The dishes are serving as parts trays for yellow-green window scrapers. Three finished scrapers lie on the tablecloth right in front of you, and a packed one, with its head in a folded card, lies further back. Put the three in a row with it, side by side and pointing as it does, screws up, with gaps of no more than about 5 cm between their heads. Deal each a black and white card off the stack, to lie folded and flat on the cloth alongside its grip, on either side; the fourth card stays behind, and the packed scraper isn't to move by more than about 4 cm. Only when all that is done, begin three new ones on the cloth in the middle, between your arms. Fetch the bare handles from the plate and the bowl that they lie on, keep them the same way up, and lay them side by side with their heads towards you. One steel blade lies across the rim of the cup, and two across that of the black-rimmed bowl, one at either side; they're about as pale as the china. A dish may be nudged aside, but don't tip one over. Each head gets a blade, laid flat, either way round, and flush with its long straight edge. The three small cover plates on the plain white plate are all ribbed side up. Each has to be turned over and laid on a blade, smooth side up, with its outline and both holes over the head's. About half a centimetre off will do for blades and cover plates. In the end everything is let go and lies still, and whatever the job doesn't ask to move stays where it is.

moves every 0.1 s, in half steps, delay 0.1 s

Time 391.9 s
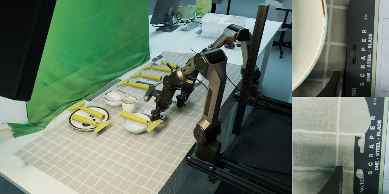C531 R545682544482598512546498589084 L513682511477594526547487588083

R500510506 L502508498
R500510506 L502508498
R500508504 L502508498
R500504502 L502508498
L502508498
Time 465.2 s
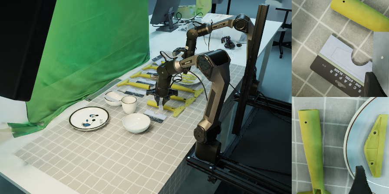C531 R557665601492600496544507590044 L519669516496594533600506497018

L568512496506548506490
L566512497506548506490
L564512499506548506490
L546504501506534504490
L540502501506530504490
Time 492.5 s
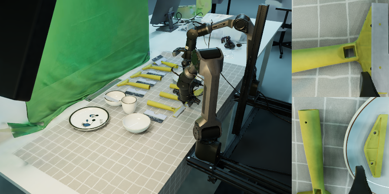C531 R557665601492600496544507590044 L553680538520585549581514443028

L456424495506470492500
L438432491504460490500
L428442492502458490500
L448462493500468492500
L446466493500468492500
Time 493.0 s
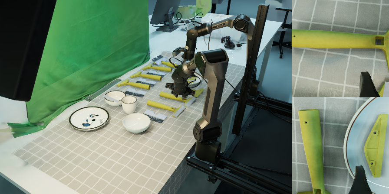C531 R557665601492600496544507590044 L540669537511583554593511465028

L436466491498466492500
L446470493500472492500
L442470491500470494500
L434470491498466494500
L444474493498470494500
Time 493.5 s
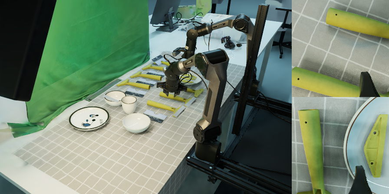C531 R557665601492600496544507590044 L527665535502584554599505489028

L438474491498468494500
L432476490498466494500
L442482491498470494500
L436482491496468494500
L430482490496466494500
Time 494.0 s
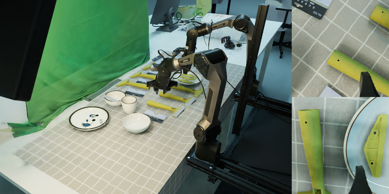C531 R557665601492600496544507590044 L515661534494585553600502509028

L438484489496470494500
L434484489498468496500
L430482490498466496500
L438484489498470496500
L432482490498468496500
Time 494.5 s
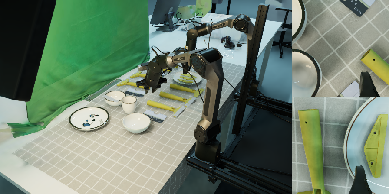C531 R557665601492600496544507590044 L499658531483586548594499534028

L426482488498464496500
L436484489498468498500
L432482488498466498500
L426480488498464500500
L434482489498468500500
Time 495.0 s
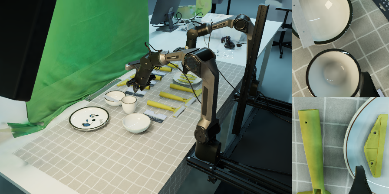C531 R557665601492600496544507590044 L486655530475587543584498554028

L436482489500470500500
L442484489500472500500
L446484489502474500500
L454486491500476502500
L470488493500484502500
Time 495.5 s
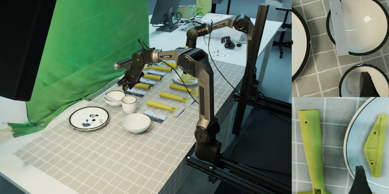C531 R557665601492600496544507590044 L474653528467587537572498569028

L476490495500488502500
L478490494500490502500
L478490496500490502500
L478490496500490502500
L480490496500490502500
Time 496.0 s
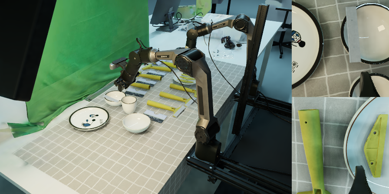C531 R557665601492600496544507590044 L469652528463586534567499575028

L480488494500490502500
L480488494500490502500
L486490496500492500500
L492492498
L496494498
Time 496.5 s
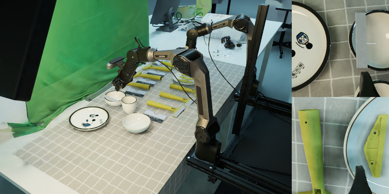C531 R557665601492600496544507590044 L466652527462586532563499578028

L496494498
L496494498
L498492498
L498492498
L498494498
L498492498
L498492498
L498494498
L498492498
L498492498
L498492498
L498492498
L498492498
L498494500
L498494500
L498496500
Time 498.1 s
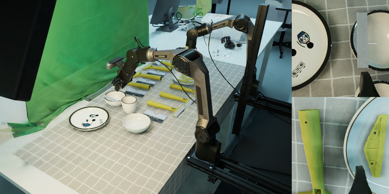C531 R557665601492600496544507590044 L466652527461587532562499578028

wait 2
L492512506502500502508
L486526510502500502508
L476548519
L474562521500498500500
L476560519
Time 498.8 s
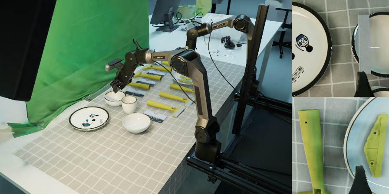C531 R557665601492600496544507590044 L463659529462587531562499579035

L482552514
L486540512
L490532510
L496528506
L498528504
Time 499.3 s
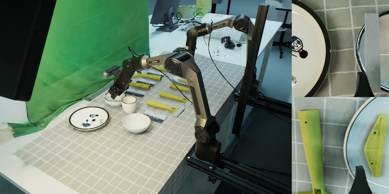C531 R557665601492600496544507590044 L461666531461587531561499579035

L500526502
L500526502
L500522502
L500522502
L502522502
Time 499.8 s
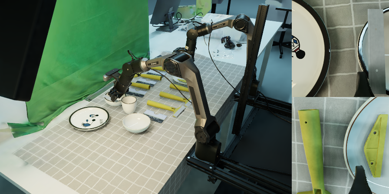C531 R557665601492600496544507590044 L460669531461587531562499579035

L502518502
L502514502
L502510502
L502508502
L502508502
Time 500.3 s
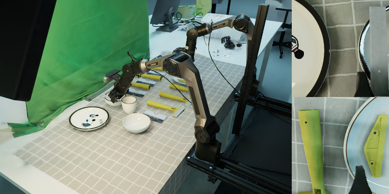C531 R557665601492600496544507590044 L460670531461587531561499579035

L502508502
L502508500
L502508500
L502508502
L502506502
L502506502
L502504502
L502504502
L502504502
L502504502
L502504502
L502504502
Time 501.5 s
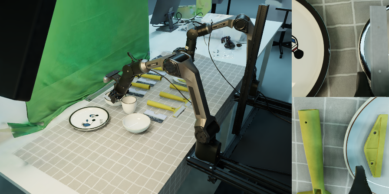C531 R557665601492600496544507590044 L460671531461586532561499579035

L502504500
hold
hold
hold
hold
L500500500500500500475
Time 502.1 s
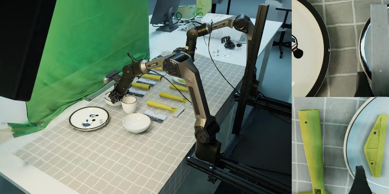C531 R557665601492600496544507590044 L460671531461586532561499579035

L500500500500500500475
L500500500500500500487
L500500500500500500493
L500500500500500500493
L500500500500500500493
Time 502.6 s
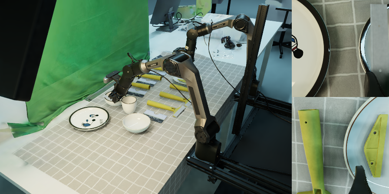C531 R557665601492600496544507590044 L460671531461586532561499579018

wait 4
L500480500
L500458500
L520434506504508504490
L540412511506518510490
L562422519506528512490
L585450524504532506490
L593472526502534504490
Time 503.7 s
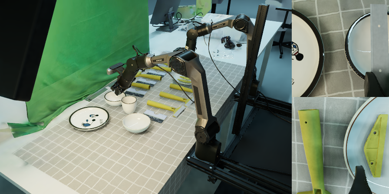C531 R557665601492600496544507590044 L470659533462584538572501570018

L564482519502524502490
L560482521502524504490
L569484522502526504490
L583486524502530504490
L564486521502522502490
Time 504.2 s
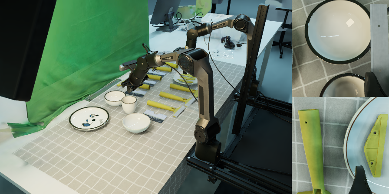C531 R557665601492600496544507590044 L483659536468584543582502557018

L564486521504522502490
L571488522504526504490
L585490526504532504490
L560490521504524502490
L560490519504522502490
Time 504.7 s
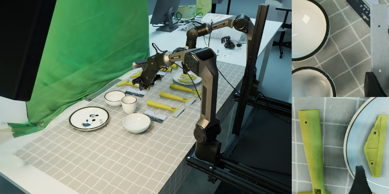C531 R557665601492600496544507590044 L498659540475584549591503541018

L570490520504526504490
L583490524504530504490
L589492526504534504490
L589492526504534504490
L585492524504532504490
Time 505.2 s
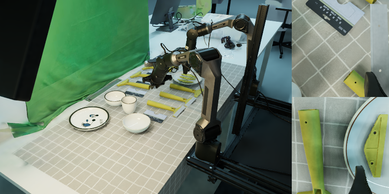C531 R557665601492600496544507590044 L513659544484583553597505522018

L585490524504532506490
L587490524506534506490
L583492522506532504490
L583494522506532504490
L585496522506534504490
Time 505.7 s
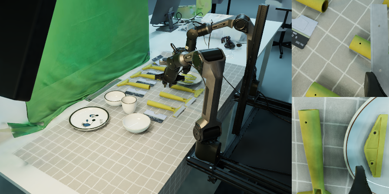C531 R557665601492600496544507590044 L530660548494582556600508499018

L583496522506532504490
L583500522504532504490
L585504522504532502490
L582510520502532502490
L582520520500532502490
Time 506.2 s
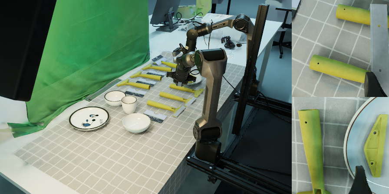C531 R557665601492600496544507590044 L547661552505581559597511476018

L584526520498532504490
L583526522500532504490
L579528522500530502490
L569524524500526502490
L561520523500522502490
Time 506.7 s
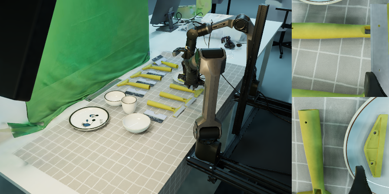C531 R557665601492600496544507590044 L564669555516583553588513454018

L550514521502518502490
L538508517502514500490
L530506515502512500490
L526506515502508500490
L522504513502508500490
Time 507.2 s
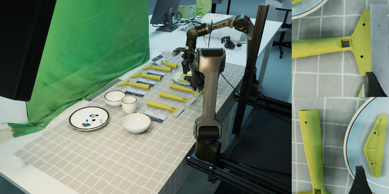C531 R557665601492600496544507590044 L570673557519584551583513446018

L520502514502506500490
L518502512502506500490
L520502512502506498490
L520502512502506498490
L516498512
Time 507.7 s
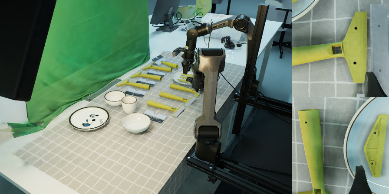C531 R557665601492600496544507590044 L573675557520585549581513443018

L510494510
L506492510
L506490510
L506490510
L506490508
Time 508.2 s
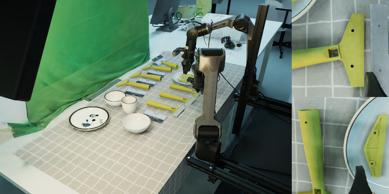C531 R557665601492600496544507590044 L573675558521584550581513443018

L506492508
L506492508
L506492508
L506492508
L506492508
L506492506
L504496504
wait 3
R494520504500500500494 L486504512
R486538508500500500494 L471510523
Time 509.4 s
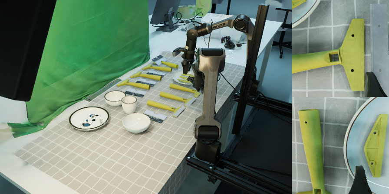C531 R557666601492600496544507590041 L574675560522583551581514442018

R486554510 L472520521
R488560508 L478524510
R492556506 L488524502
R494548504 L492520502
R498540502 L494516502
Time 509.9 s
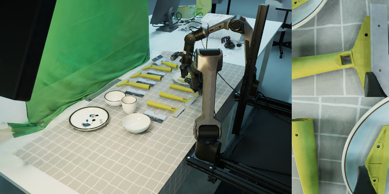C531 R554674602492600497543507590039 L571679562522584550580513442018

R500534502 L492514500
R502532500 L492514498
R502530500 L492514496
R502530500 L494512494
R502530500 L494510492
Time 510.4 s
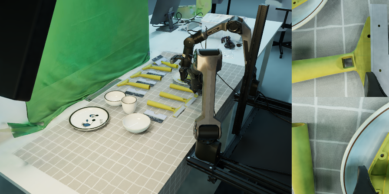C531 R554678603492600497543507590039 L571680563523583551580514442018

R504526500 L494508492
R504520500 L494510490
R504516500 L494510490
R504512500 L494510490
R504512500 L494508490
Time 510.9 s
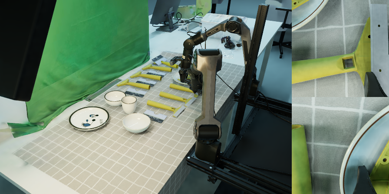C531 R554680603492600497543507590039 L571680563522583551580514442018

R504512500 L494508490
R504512500 L494506492
R504512500 L496506494
R504512500 L496506494
R504510498 L496506494
R504510498 L496504494
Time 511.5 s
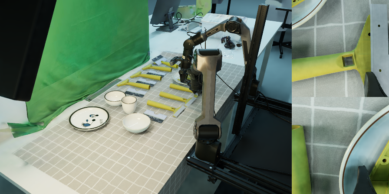C531 R554680603492600496544507590039 L571681563522583551580514442018

R504508498 L496506494
R504508498 L496506494
R504508498 L496504494
R504508498 L496506494
R504506498 L496506494
R504506500 L496504494
R504504500 L496504494
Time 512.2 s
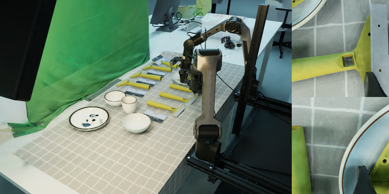C531 R554680603491600496544507590039 L571681563522583551580514442018

R504504500 L496504494
R504504500 L496506494
R504504500 L496506494
R504504500 L496504496
R504504500 L498504496
R504504500 L498504496
R504504500 L498504496
R504504498 L498502496
R502504498 L498502496
R504504498 L498502496
R504504498 L498502496
R504504498 L498504496
R504502498 L498502498
R504502498
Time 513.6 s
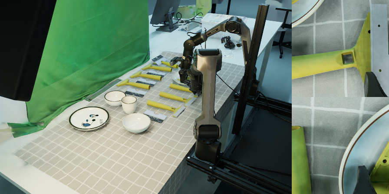C531 R554681603491600496544507590039 L570681562522584550581513442018

R502502498
R502502500500500498483
R504502498500500498483
R504502498500500498492
R502502500500500498494
R502502500500500498494
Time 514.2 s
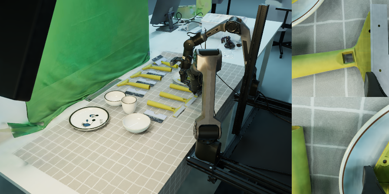C531 R554681603491600496544507590028 L570681562522584550580514442018

R502502500500500498494
R502502498500500498504
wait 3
L500500500500500500514
L500500500500500500510
L500500500500500500506
hold
hold
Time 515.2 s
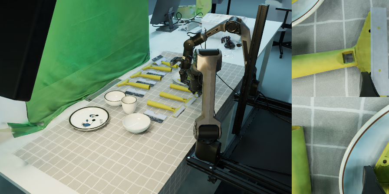C531 R554681603491600496544507590028 L570681562522584550581513443028

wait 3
L500482500500496498500
L500466500500494494500
L502452496500482484500
L502440498499474474500
L502438496499466468500
L502442492497464464500
